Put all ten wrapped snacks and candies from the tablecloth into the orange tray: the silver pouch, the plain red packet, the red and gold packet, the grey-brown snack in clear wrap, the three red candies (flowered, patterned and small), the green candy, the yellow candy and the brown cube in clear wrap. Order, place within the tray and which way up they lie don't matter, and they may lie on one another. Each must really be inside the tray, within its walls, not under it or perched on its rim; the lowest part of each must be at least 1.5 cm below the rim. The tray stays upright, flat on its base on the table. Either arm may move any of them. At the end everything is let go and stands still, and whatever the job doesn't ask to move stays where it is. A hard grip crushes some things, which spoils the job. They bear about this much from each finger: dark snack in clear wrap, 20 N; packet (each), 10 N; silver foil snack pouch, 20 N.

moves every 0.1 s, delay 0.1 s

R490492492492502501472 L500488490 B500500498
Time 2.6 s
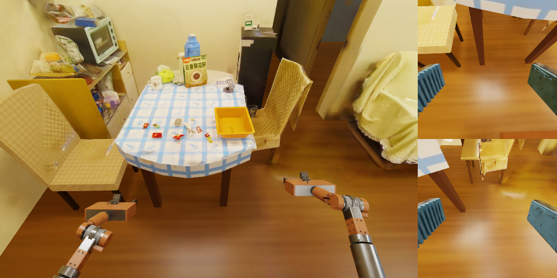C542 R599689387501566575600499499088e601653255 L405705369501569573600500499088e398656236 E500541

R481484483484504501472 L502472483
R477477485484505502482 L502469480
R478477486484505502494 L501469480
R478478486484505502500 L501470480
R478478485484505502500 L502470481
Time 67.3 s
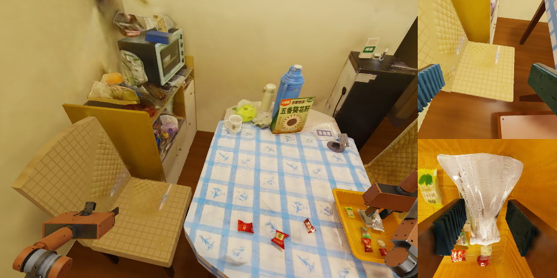C543 R664689343499600500598501482045e617634285 L406668338501568573600500498088e395653215 E500541

R500473500
R500451500
R482456500500492500490
R462467497500484500490
R455471496501481499500
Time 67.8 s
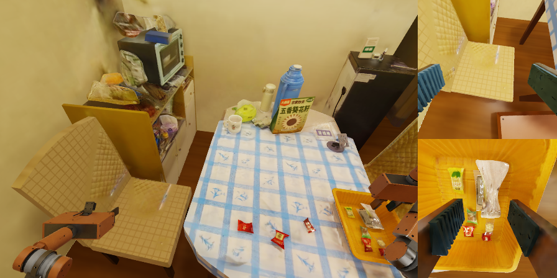C543 R658672342499600501599501490044e617633288 L406668338501568573600500498088e395653215 E500541

R456470496501481499500
R475484498500490500500
R495497501
hold
hold
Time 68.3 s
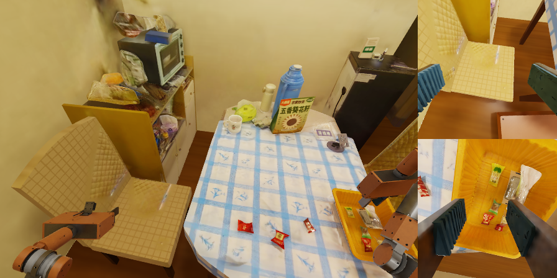C543 R643663341498600501599502511042e609636286 L406668338501568573600500498088e395653215 E500541

hold
R476516500499497499500e485510490
R417547496499491497500e450530467
R368564486499487499500e425539446
R384549480500489503500e439526453
R448520487500495502500e474510478
R491503496
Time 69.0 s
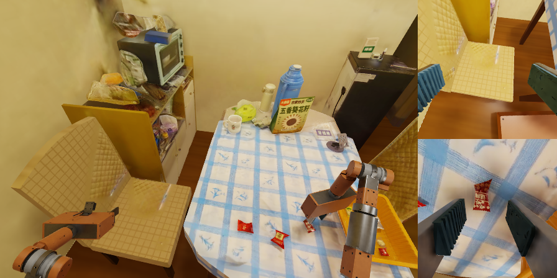C543 R600684336499600500597501526042e587647270 L406668338501568573600500498088e396653215 E500541

hold
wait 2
R500506501500503500500
R500512502500506501500
R500513502499506501500
R500513500499503500500
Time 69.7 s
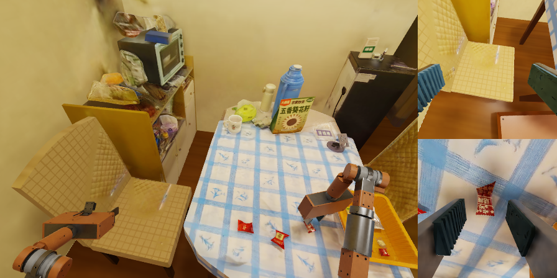C543 R600687337499600501598501520042e586648269 L406668338501568573600500498088e396653215 E500541

R500513500
R500514499
R499514499
R499513499
R500509500
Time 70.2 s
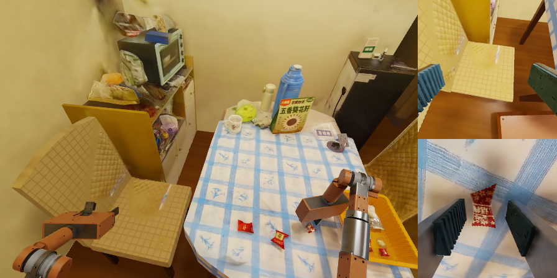C543 R600695337500600500598500518042e585649267 L406668338501568573600500498088e396653215 E500541

R500506500
R500503499500500500478
R500501499500500500478
R500499500500500500488
R500497500500500500494
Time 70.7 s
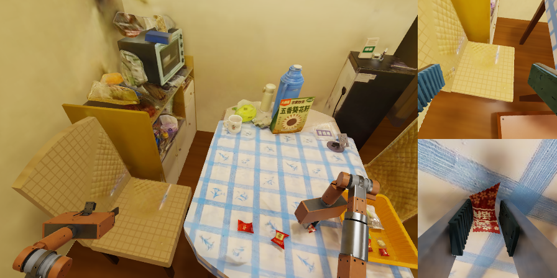C543 R600697337500600500598500518027e585649266 L406668338501568573600500498088e396653215 E500541

R500474500500500500494
R500452500500500500494
R520456498501500500504
R539467491
R547470488
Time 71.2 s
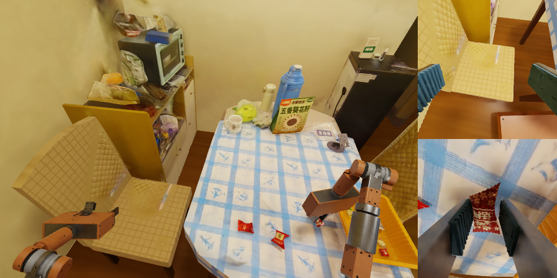C543 R604681335499600500598502518027e589647271 L406668338501568573600500498088e396653215 E500541

R546470488
R526483494
R507496499
hold
hold
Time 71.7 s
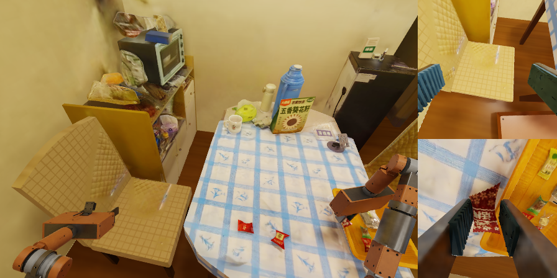C543 R619672331499600500598501517027e603645272 L406668338501568573600500498088e396653215 E500541

R525509494500507500500e514501492
R580527478499521500500e544502475
R620532461499530500500e565499463
R600520462500525499500e553496468
R543506481500511499500e523497485
R507501496
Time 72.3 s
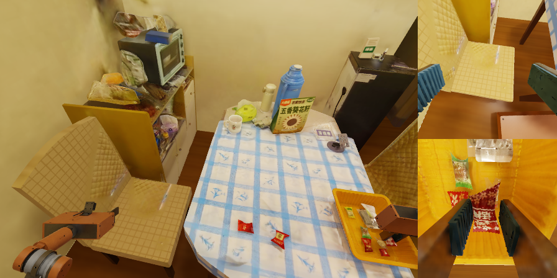C543 R659683318499600501598501481027e621645261 L406668338502568573600500498088e395653215 E500541

hold
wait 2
R499505500
R499511500
R499513500
R499514500
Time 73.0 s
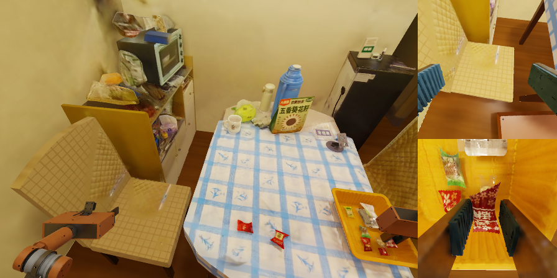C543 R659685318500600501598501481027e621645260 L406668338501568573600500498088e395653215 E500541

R500514500
R500510499
R499507499
R500501500500500499514
R500496500500500499509
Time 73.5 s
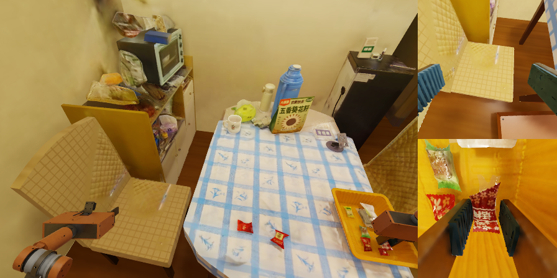C543 R659691318499600501598501481030e620646259 L406668338501568573600500498088e395653215 E500541

R500474500
R500452500
R487450503501508500529
R471456504501516500529
R460463505501518499519
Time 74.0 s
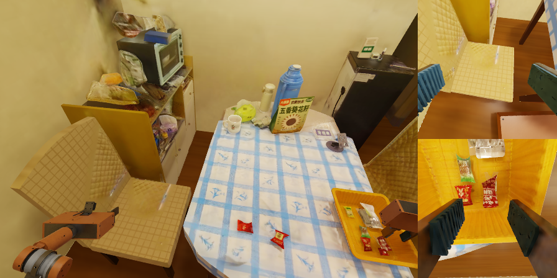C543 R654673317500600500596500472052e621644264 L406668338501568573600500498088e395653215 E500541

R456468505501518499506
R454470505501517500500
R453471505501518500500
R474484504501509500500
R494496502
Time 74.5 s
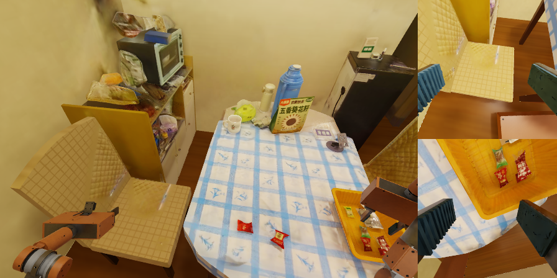C543 R631657319500600500582500443065e608643276 L406668338501568573600500498088e396653215 E500541

hold
hold
hold
R493506502499501500500e493502499
R475522506498501499500e475508492
R450541509497501499500e452514482
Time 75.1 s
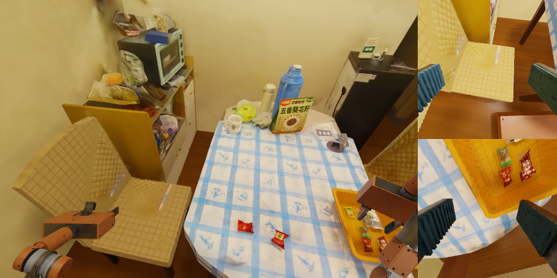C543 R628659320501600500581499441065e603643275 L406668338502568573600500498088e396653215 E500541

R426552508497501499500e434515473
R407554505e425511466
R398548501500500502500e425504462
R400537497501500503500e432498463
R416524494502500503500e445494469
